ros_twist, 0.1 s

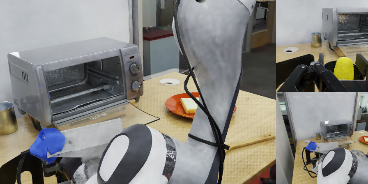R 609 210 157, 73 -68 -3, -68 -73 0, 60. Camera 234 798 519, 32 -88 -34, -94 -34 0

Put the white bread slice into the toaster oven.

twist: {linear: {x: -0.023, y: -0.018, z: 0.134}, angular: {x: 0.07, y: -0.03, z: -0.07}}
gripper: {position: 0.056}
